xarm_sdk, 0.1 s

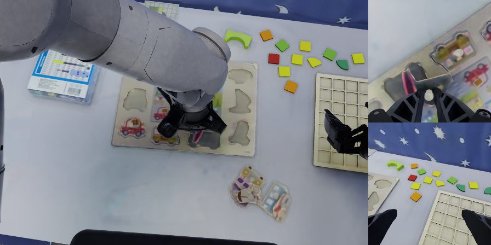R 353 -297 132, 77 24 -59, 27 -96 -3, 82. L 340 -1 54, 0 1 -100, 56 83 1, 10. Camera 81 -4 794, 33 2 -94, 7 -100 0
right.set_servo_cartesian([353.1, -296.5, 131.7, -177.0, -53.7, 13.3])
right.set_gripper_position(850)
left.set_servo_cartesian([340.3, -1.2, 54.0, 179.4, -0.6, 146.2])
left.set_gripper_position(102)

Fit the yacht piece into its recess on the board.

left.set_servo_cartesian([352.5, -20.3, 54.0, 179.8, -0.3, 136.7])
left.set_gripper_position(0)
